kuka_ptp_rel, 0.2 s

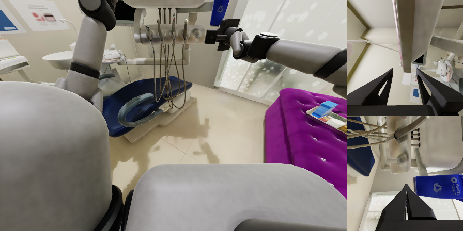R joints -67 57 -49 -106 -9 16 -3, 667 -141 959, 94 35 2, -1 -1 100, 0. L joints -46 33 2 -110 -56 22 -40, 676 279 1122, 97 9 22, 22 2 -98, 55. Torso joints 280. Base. Camera 65 59 1017, 70 -1 -72, -1 -100 0

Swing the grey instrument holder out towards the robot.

R: PTP_REL {A1 0.99, A2 0.00, A3 -0.08, A4 0.82, A5 -0.77, A6 -1.56, A7 0.65}
L: GRIP(55.6)
